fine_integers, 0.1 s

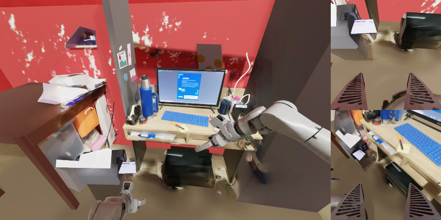R 581 -178 97, 42 40 -81, 68 -73 0, 119. L 421 219 -204, 47 -1 -88, -2 -100 0, 119. Base. Camera 50 25 656, 85 1 -53, 1 -100 -1
58115,-17830,9731,-26016,-10305,-8332,11887,42062,21940,-20406,30450,-343,7593,11892,0,0,0

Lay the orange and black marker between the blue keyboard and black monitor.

58121,-17846,9721,-26020,-10302,-8333,11887,42062,21940,-20402,30445,-342,7611,11892,1008,160,19
